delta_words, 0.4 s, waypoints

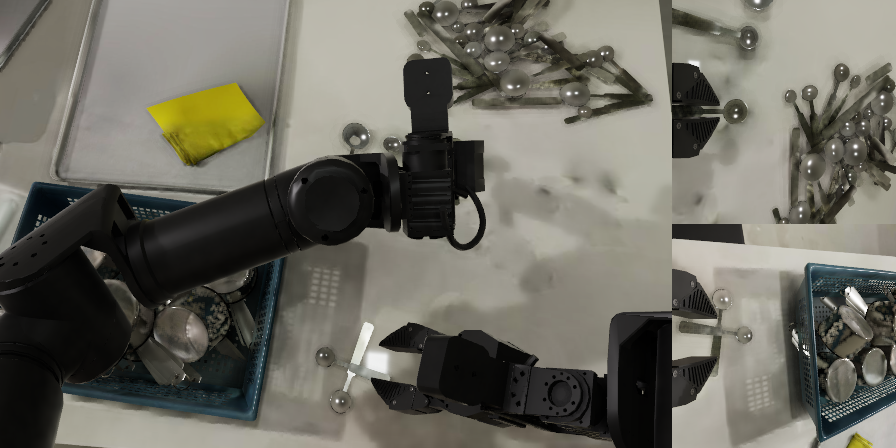R 62 701 70, -57 80 17, 25 -2 97, 37. L 155 716 330, 24 87 42, 97 -24 -6, 11. Camera 782, 0 95 33, 100 0 0

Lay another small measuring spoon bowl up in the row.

R left 6 down 14 near 6 tipnear 2 cw 3 tipright 3 open 1 L right 1 down 13 away 1 tipaway 4 cw 3 tipleft 6 close 11
